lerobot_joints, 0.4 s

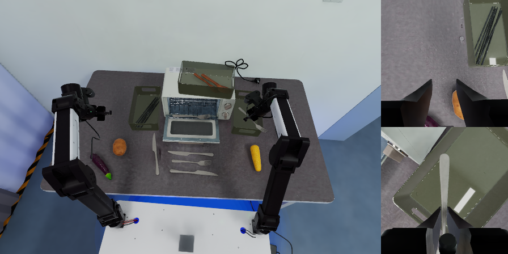R joints -2 127 118 -67 -11 -37, 487 -290 113, 24 19 -95, 58 -82 -2, 8. L joints 20 98 96 -61 10 19, 398 418 205, 47 -1 -88, 0 -100 0, 34. Camera -90 8 939, 52 0 -85, 4 -100 2
{"right_j1.pos": -2.0, "right_j2.pos": 126.6, "right_j3.pos": 117.8, "right_j4.pos": -66.8, "right_j5.pos": -11.1, "right_j6.pos": -36.6, "right_grip.pos": 9, "left_j1.pos": 20.3, "left_j2.pos": 98.4, "left_j3.pos": 96.3, "left_j4.pos": -60.7, "left_j5.pos": 9.7, "left_j6.pos": 18.5, "left_grip.pos": 39}

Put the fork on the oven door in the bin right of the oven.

{"right_j1.pos": -1.0, "right_j2.pos": 144.2, "right_j3.pos": 142.5, "right_j4.pos": -72.3, "right_j5.pos": -10.1, "right_j6.pos": -26.9, "right_grip.pos": 0, "left_j1.pos": 20.3, "left_j2.pos": 98.4, "left_j3.pos": 96.3, "left_j4.pos": -60.7, "left_j5.pos": 9.7, "left_j6.pos": 18.5, "left_grip.pos": 40}
